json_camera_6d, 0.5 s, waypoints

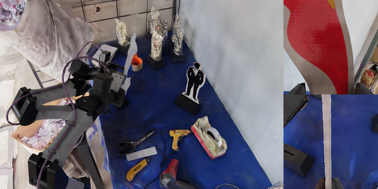R -89 -16 1008, 37 -23 90, 89 35 -27, 3. L -79 -93 986, 91 1 -41, -38 39 -84, 39. Camera 1101, 0 -62 -78
{"right": {"position": [-0.089, -0.016, 1.008], "rotation": [0.255, -0.906, -0.338, 0.894, 0.354, -0.274], "gripper": 0.003}, "left": {"position": [-0.079, -0.093, 0.986], "rotation": [-0.155, -0.920, -0.359, -0.383, 0.391, -0.837], "gripper": 0.039}}

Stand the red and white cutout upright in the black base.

{"right": {"position": [-0.089, -0.016, 1.008], "rotation": [0.258, -0.905, -0.337, 0.899, 0.353, -0.259], "gripper": 0.000}, "left": {"position": [-0.079, -0.093, 0.986], "rotation": [-0.160, -0.918, -0.363, -0.386, 0.397, -0.833], "gripper": 0.053}}
